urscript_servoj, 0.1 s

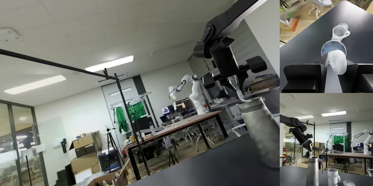R joints 10 127 133 -65 23 41, 536 21 288, 53 -32 -78, -59 -80 -8, 10. Camera 19 386 292, 98 -3 20, 4 -94 -34
servoj([0.1660, 2.2128, 2.3262, -1.1378, 0.4101, 0.7096])
rq_move(226)

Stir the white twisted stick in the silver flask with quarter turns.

servoj([0.1620, 2.1676, 2.2443, -1.0719, 0.3854, 0.6267])
rq_move(255)
